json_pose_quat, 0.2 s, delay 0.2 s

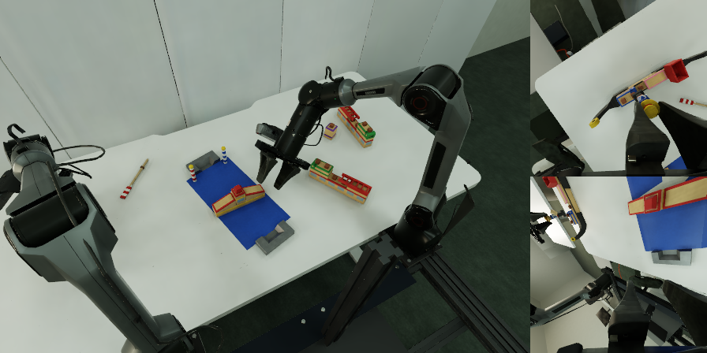R 243 -37 189, -26 68 -69, -22 -74 -64, 50. L 392 439 172, 11 22 -97, 86 -51 -2, 29. Camera -179 207 804, 55 -30 -78, -48 -88 0
{"right": {"position": [0.243, -0.037, 0.189], "rotation": [0.359, -0.917, 0.057, 0.165], "gripper": 0.050}, "left": {"position": [0.392, 0.439, 0.172], "rotation": [0.070, -0.862, -0.491, -0.106], "gripper": 0.029}}

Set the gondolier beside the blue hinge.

{"right": {"rotation": [0.358, -0.917, 0.057, 0.166], "gripper": 0.051}, "left": {"position": [0.387, 0.442, 0.168], "rotation": [0.085, -0.867, -0.483, -0.090], "gripper": 0.000}}
